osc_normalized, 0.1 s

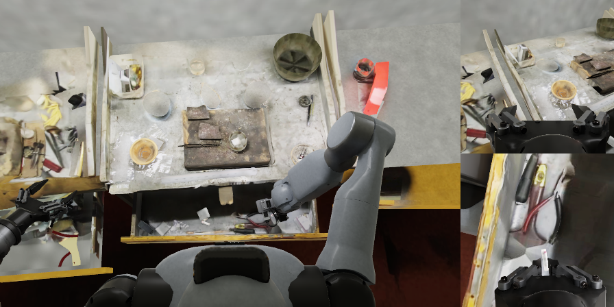R 278 -185 -186, 0 0 -100, 97 25 0, 11. L 294 450 235, 74 -31 -60, -37 -93 2, 90. Camera 44 2 1150, 34 -1 -94, -3 -100 0

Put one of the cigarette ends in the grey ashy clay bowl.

[-0.003, 0.001, 0.016, 0.000, 0.000, 0.000, 1.00, 0.000, 0.000, 0.000, 0.000, 0.000, 0.000, -1.00]
